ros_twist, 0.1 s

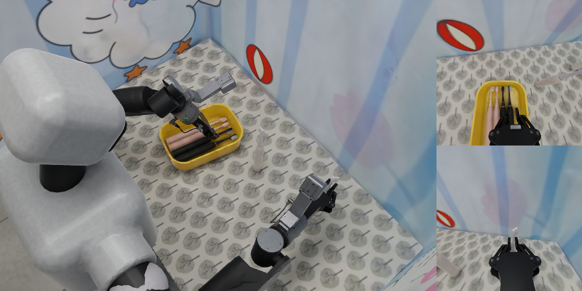R 519 -204 172, 97 14 -22, 14 -99 0, 11. L 409 148 86, 44 -13 -89, -19 -98 5, 17. Camera 12 -403 1118, 32 42 -85, 80 -60 0

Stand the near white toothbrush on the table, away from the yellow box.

right_twist: {linear: {x: 0.028, y: 0.009, z: -0.012}, angular: {x: 0.00, y: 0.00, z: 0.00}}
right_gripper: {position: 0.000}
left_twist: {linear: {x: 0.000, y: 0.000, z: 0.000}, angular: {x: 0.00, y: 0.00, z: 0.00}}
left_gripper: {position: 0.016}
